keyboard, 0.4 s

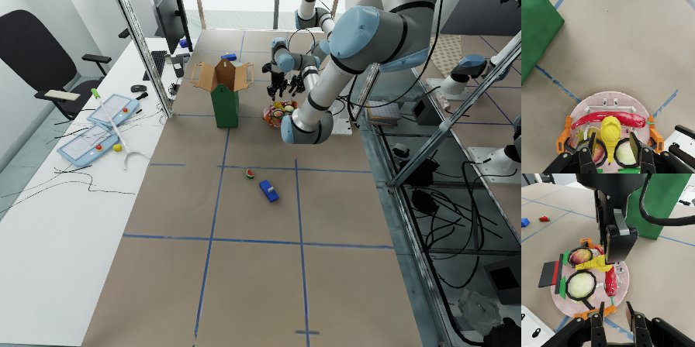R 203 883 1216, -54 79 -27, -43 1 90, 37. L 107 871 1153, 4 100 -6, 79 1 62, 57. Camera 996, 1 83 57, 100 -1 0

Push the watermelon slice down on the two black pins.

R> x1 L> r6
